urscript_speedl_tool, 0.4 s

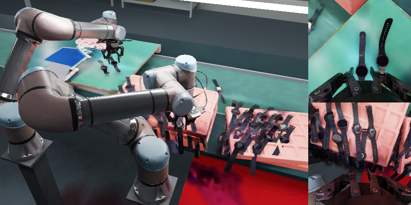R 113 769 837, 0 100 -1, 100 0 -4, 40. L -259 845 1541, 0 100 0, -93 0 -37, 60. Camera 940, 0 61 79, 100 0 0

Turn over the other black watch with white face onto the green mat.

speedl(in_tool([-0.001, 0.001, 0.081, 0.00, 0.00, 0.07]), a=5) # right
rq_move(138) # right
speedl(in_tool([0.096, -0.002, -0.189, 0.36, 0.03, 0.02]), a=5) # left
rq_move(56) # left
